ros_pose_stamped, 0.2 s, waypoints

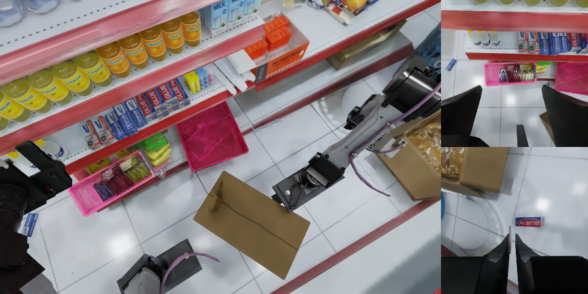R 1 -602 335, -59 -47 -65, -25 88 -41, 7. L 276 319 732, 84 1 -54, 1 -100 -1, 87. Camera 14 59 1154, 30 -17 -94, -50 -87 0
right_pose: {position: {x: 0.0010, y: -0.6018, z: 0.3351}, orientation: {x: 0.049, y: -0.908, z: 0.243, w: 0.337}}
right_gripper: {position: 0.0072}
left_pose: {position: {x: 0.2758, y: 0.3193, z: 0.7325}, orientation: {x: -0.877, y: -0.001, z: -0.481, w: 0.005}}
left_gripper: {position: 0.0870}

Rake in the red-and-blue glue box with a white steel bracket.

right_pose: {position: {x: 0.0091, y: -0.6162, z: 0.3903}, orientation: {x: 0.039, y: -0.902, z: 0.268, w: 0.335}}
right_gripper: {position: 0.0000}
left_pose: {position: {x: 0.2759, y: 0.3193, z: 0.7327}, orientation: {x: -0.876, y: 0.000, z: -0.481, w: 0.005}}
